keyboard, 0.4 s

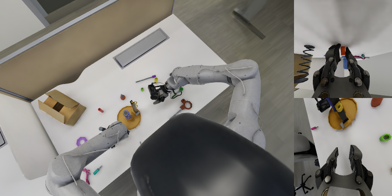R 45 917 265, -62 66 -43, -26 34 90, 35. L -257 992 -5, -43 87 -23, 48 0 -88, 12. Camera 1007, 0 95 30, 100 0 0

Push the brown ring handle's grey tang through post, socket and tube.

R> d35 f3 w8 k1 e8 l14 L> a1 r1 w1 x12
